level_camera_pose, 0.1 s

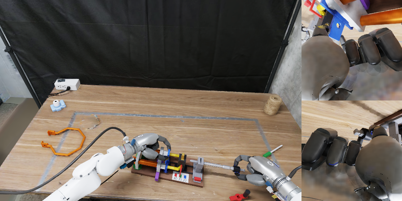R 355 750 437, -33 89 32, -21 26 -94, 22, tips -70 -147 229, -68 -177 230, -31 -138 134, -12 -143 127, 7 -146 125. L 80 731 495, 68 71 -15, 21 0 98, 28, tips -52 152 219, -53 192 221, -18 147 127, 0 152 117, 17 159 112. Camera 836, 1 66 75, 100 -1 0
R589687359467589532479526406022t500500500i500500500m500500500r500500500l500500500 L520683374568571485521500598028t500500500i500500500m500500500r500500500l500500500

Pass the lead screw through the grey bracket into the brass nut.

R587687359467589531479525406000 L520683374568571485521500598015
